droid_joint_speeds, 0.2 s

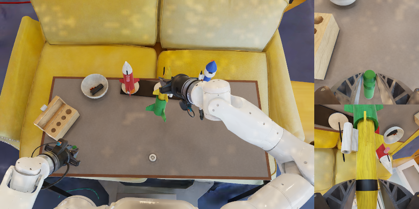R joints -17 -36 23 -118 -52 -37 48, 508 -22 534, 58 48 -65, -43 86 25, 30. L joints 159 -42 -132 -127 -41 34 -22, 292 337 293, 56 -24 -79, -41 -91 0, 18. Camera -14 3 1459, 41 0 -91, 5 -100 2

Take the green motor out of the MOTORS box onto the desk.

[0.00, 0.00, 0.00, 0.00, 0.00, 0.00, 0.00, 1.00, -0.27, 0.34, 0.42, 0.11, -0.03, 0.16, 0.26, 0.82]
